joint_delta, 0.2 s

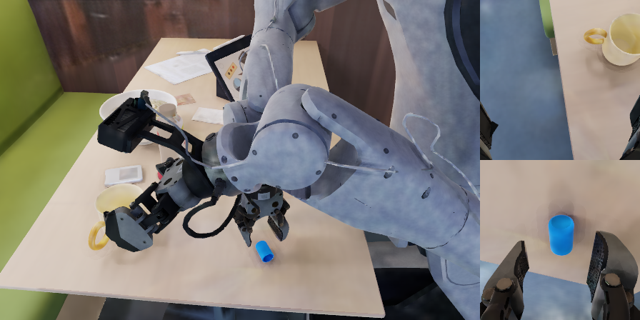R joints -17 -93 -14 -75 148 28 -66, 287 115 42, -4 9 -99, -91 -42 0, 54. L joints 88 -84 -93 -127 78 -8 -64, 462 236 240, 82 -14 -56, -18 -98 -1, 121. Camera 297 596 591, 5 -80 -60, -100 -6 0

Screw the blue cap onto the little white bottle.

R489492492517488503512501
